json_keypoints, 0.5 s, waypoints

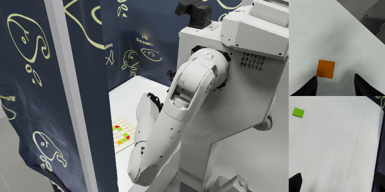R 359 -268 134, 77 -2 -64, 31 -86 40, 89. L 247 -74 36, -36 -47 -80, -74 67 -6, 46. Camera -275 892 949, 48 -67 -56, -81 -59 0
{"right": {"points": [266.9, -266.0, 210.1, 342.3, -220.7, 111.9, 376.2, -315.0, 155.2]}, "left": {"points": [290.7, -17.5, 132.4, 222.6, -52.1, 34.1, 271.7, -96.6, 38.1]}}

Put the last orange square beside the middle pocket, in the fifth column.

{"right": {"points": [266.9, -266.1, 210.1, 342.3, -220.7, 112.0, 376.2, -315.0, 155.1]}, "left": {"points": [299.2, -51.8, 131.5, 229.7, -73.7, 30.4, 272.1, -126.0, 35.1]}}
